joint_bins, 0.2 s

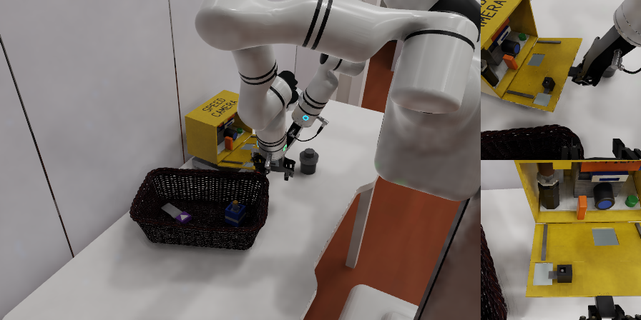R joints 88 97 5 96 51 -62 -58, 335 -68 82, 39 -2 -92, -2 -100 1, 20. L joints -84 -64 19 -112 27 10 62, 283 64 129, 16 -50 -85, -96 -28 -2, 46. Camera -50 783 731, 42 -70 -58, -86 -51 0

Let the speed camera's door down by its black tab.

126 127 129 112 148 141 104 0 128 128 128 128 128 128 128 181
